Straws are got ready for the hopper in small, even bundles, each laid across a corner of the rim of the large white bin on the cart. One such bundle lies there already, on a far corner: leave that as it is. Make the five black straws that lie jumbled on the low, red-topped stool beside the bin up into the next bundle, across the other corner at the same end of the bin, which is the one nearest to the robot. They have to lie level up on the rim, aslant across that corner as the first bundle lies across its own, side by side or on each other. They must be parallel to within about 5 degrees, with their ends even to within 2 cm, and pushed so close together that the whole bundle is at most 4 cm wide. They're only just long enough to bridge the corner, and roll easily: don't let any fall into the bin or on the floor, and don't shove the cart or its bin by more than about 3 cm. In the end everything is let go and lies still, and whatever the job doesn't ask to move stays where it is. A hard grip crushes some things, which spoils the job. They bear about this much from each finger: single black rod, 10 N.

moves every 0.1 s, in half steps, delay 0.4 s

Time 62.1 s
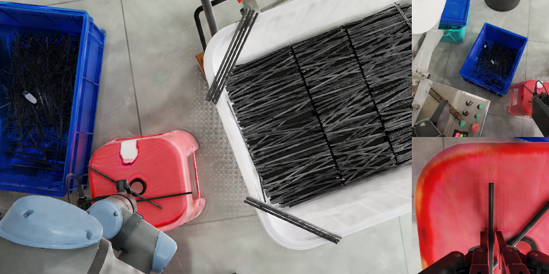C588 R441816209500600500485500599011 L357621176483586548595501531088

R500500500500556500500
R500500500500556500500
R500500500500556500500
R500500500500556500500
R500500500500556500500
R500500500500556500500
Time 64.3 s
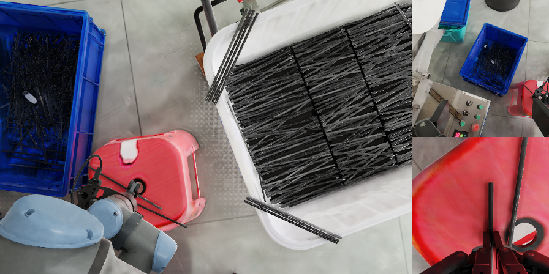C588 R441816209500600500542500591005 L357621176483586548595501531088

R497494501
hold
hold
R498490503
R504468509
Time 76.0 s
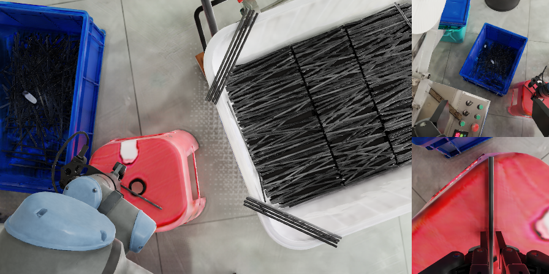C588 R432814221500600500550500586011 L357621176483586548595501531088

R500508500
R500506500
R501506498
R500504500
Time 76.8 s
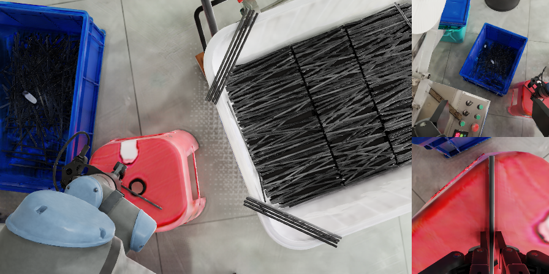C588 R432816221500600500550500586011 L357621176483586548595501531088

R501502498500484500500
R500500500500468500500
R500500500500458500500
R500500500500458500500
R500500500500460500500
R500500500500458500500
R500500500500508500500
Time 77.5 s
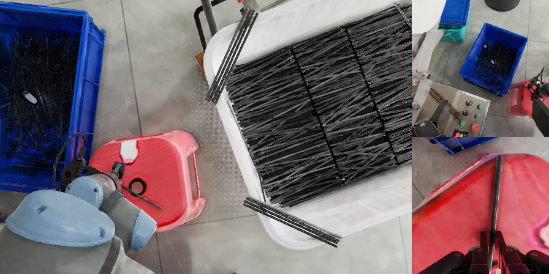C588 R432816221500600500539500592011 L357621176483586548595501531088

R500500500500558500500
R500500500500560500500
R500500500500526500500
hold
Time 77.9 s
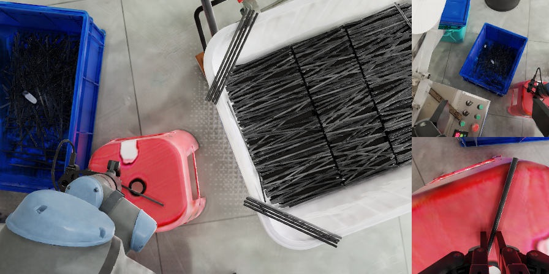C588 R432816221500600500517500599011 L357621176483586548595501531088

hold
R500498500500500500494
R500498500500500500494
R500498500500500500494
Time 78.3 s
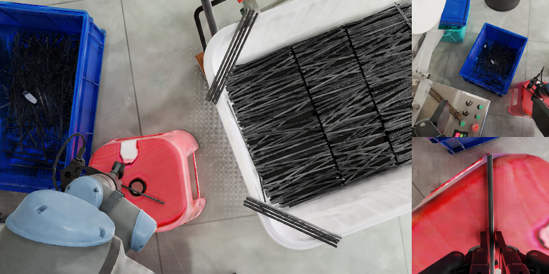C588 R432816221500600500541500591011 L357621176483586548595501531088

hold
R500486500
R500474500
R499472502
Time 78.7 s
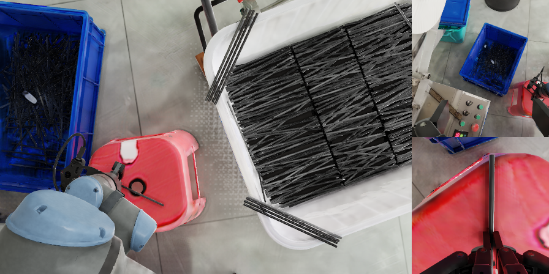C588 R432817221500600500542500591005 L357621176483586548595501531088

R499486502
R499496502
hold
hold
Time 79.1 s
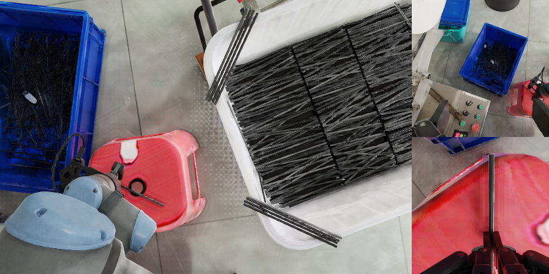C588 R432814221500600500542500591005 L357621176483586548595501531088

R502488501
R512458507
R524414514
R543374518
R561346514
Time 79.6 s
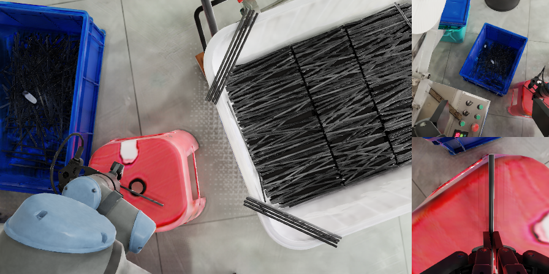C588 R432813221500600500542500591005 L357621176483586548595501531088

R583332504
R599330492
R611338478
R614354466
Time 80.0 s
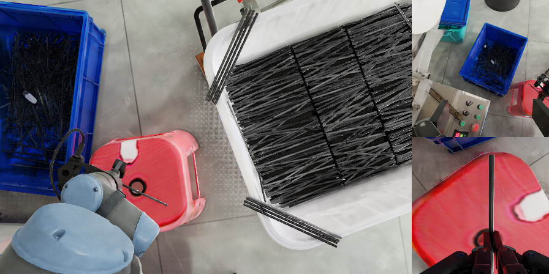C588 R437796223500600500542500591005 L357621176483586548595501531088

R610378457
R597404454
R578434459
R550460473
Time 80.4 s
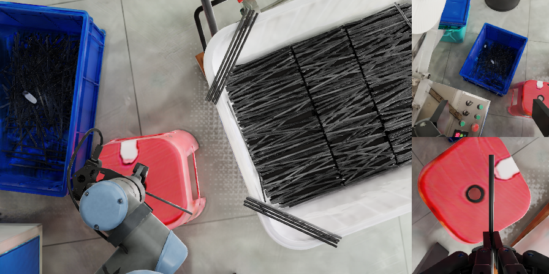C588 R456766221500600500542500591005 L357621176483586548595501531088

R523484488
R504496498
hold
hold
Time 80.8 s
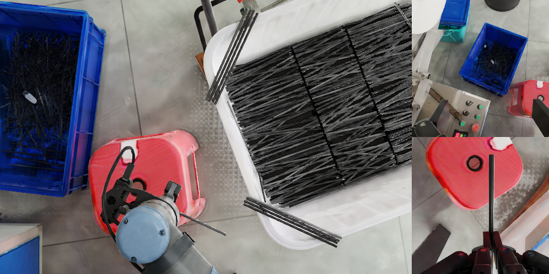C588 R473749213500600500542500591005 L357621176483586548595501531088

hold
R514506503
R552520509
R605538514
R652554508
R681560493
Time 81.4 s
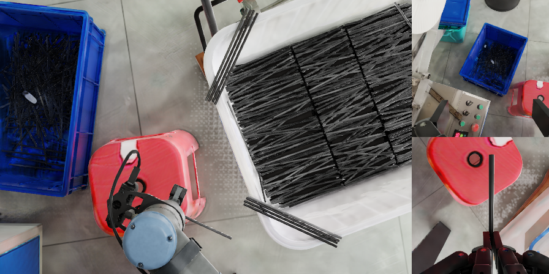C588 R474748212500600500542500591005 L357621176483586548595501531088

R693562472
R684556451
R662548438
R624536439
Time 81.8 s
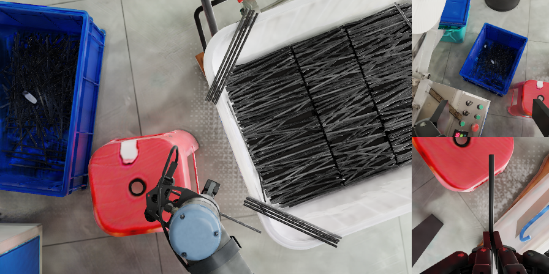C588 R494755214500600500542500591005 L357621176483586548595501531088

R579522455
R533510478
R507502492
hold
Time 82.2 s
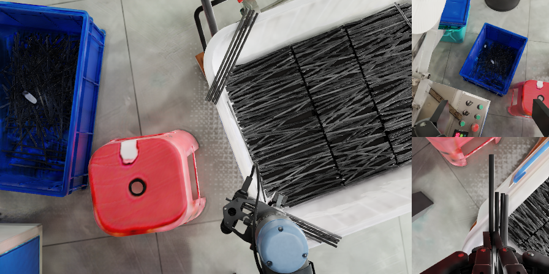C588 R526765206500600500542500591005 L357621176483586548595501531088

hold
hold
hold
R500502500
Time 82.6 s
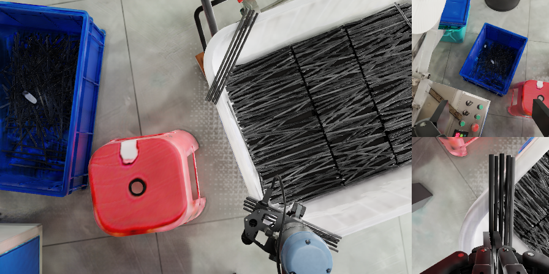C588 R533767202500600500542500591005 L357621176483586548595501531088

R500504500
R500506500
R499506502
R501506503
R501506503
R502506501
R500506500
R499506502
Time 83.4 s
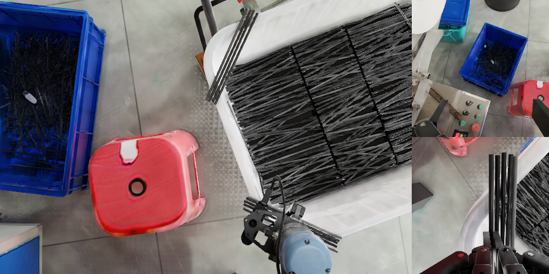C588 R533768201500600500542500591005 L357621176483586548595501531088

R499506502
hold
hold
hold
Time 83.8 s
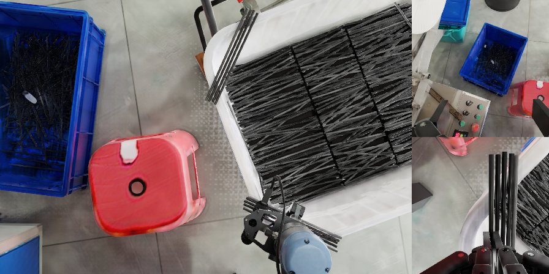C588 R533769201500600500542500591005 L357621176483586548595501531088

hold
hold
R502498501500500500540
R500498500500500500540
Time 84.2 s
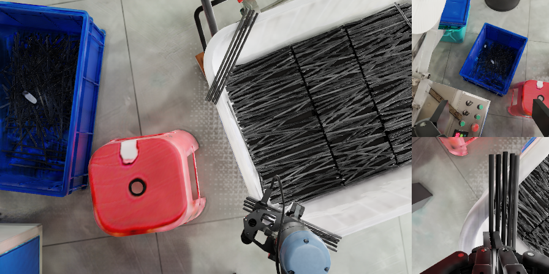C588 R533769201500600500542500591005 L357621176483586548595501531088

R500486500500500500540
R499476502500500500533
R500470500500500500521
R501484498500500500509
R501494498
